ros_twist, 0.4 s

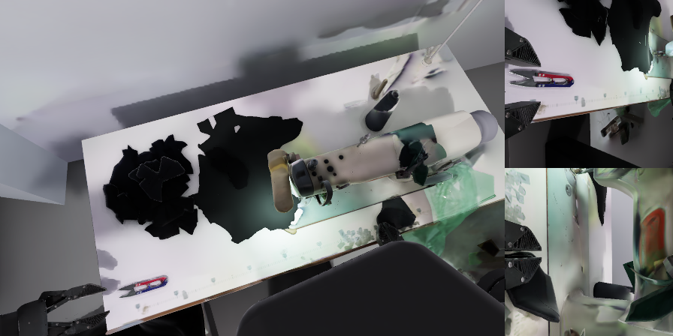R 149 -324 24, 96 -2 -28, -2 -100 0, 9. L 189 397 85, -1 -77 -64, -100 1 0, 45. Camera 157 47 823, 31 -10 -95, -30 -95 0

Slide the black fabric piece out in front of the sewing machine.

right_twist: {linear: {x: -0.002, y: 0.002, z: -0.001}, angular: {x: 0.00, y: 0.00, z: 0.01}}
right_gripper: {position: 0.000}
left_twist: {linear: {x: 0.000, y: 0.000, z: 0.000}, angular: {x: 0.00, y: 0.00, z: 0.00}}
left_gripper: {position: 0.045}
